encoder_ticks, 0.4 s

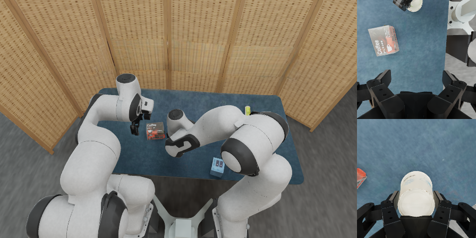R joints 24 5 18 -147 -6 152 41, 328 55 94, 2 -2 -100, -61 -79 1, 57. L joints 0 -41 0 -155 0 112 46, 322 247 300, -2 1 -100, -100 2 2, 85. Camera -195 23 1152, 56 3 -83, 6 -100 1
2324,2105,2256,370,1978,3775,2513,57,2045,1579,2045,287,2049,3325,2569,85

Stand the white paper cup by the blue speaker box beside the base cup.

2327,1988,2259,383,2080,3654,2431,57,2045,1579,2045,287,2049,3325,2569,85
